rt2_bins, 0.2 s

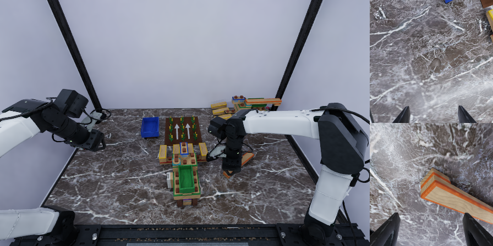R 231 -176 73, 1 -7 -100, 97 -24 3, 65. L 241 332 201, 40 -10 -91, -26 -96 0, 51. Camera -179 3 660, 76 1 -65, 0 -100 -1

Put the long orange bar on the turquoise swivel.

0 128 129 129 128 122 81 79 128 128 128 128 128 128 115
